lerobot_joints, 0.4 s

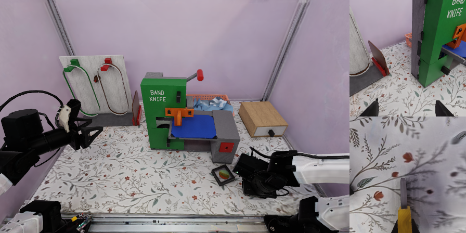R joints 59 70 30 -45 17 65, 136 -281 22, 32 -8 -95, -17 -99 3, 11. L joints -4 36 32 -15 32 10, 252 292 252, 76 -59 -26, -62 -79 -1, 67. Camera -174 6 647, 77 1 -64, 0 -100 -1
{"right_j1.pos": 58.9, "right_j2.pos": 69.8, "right_j3.pos": 29.9, "right_j4.pos": -45.4, "right_j5.pos": 17.3, "right_j6.pos": 65.5, "right_grip.pos": 11, "left_j1.pos": -3.8, "left_j2.pos": 35.8, "left_j3.pos": 32.3, "left_j4.pos": -15.4, "left_j5.pos": 31.9, "left_j6.pos": 9.9, "left_grip.pos": 71}

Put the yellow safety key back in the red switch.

{"right_j1.pos": 62.4, "right_j2.pos": 67.4, "right_j3.pos": 40.7, "right_j4.pos": -57.3, "right_j5.pos": 20.3, "right_j6.pos": 67.0, "right_grip.pos": 0, "left_j1.pos": -3.8, "left_j2.pos": 35.8, "left_j3.pos": 32.3, "left_j4.pos": -15.4, "left_j5.pos": 31.9, "left_j6.pos": 9.9, "left_grip.pos": 70}
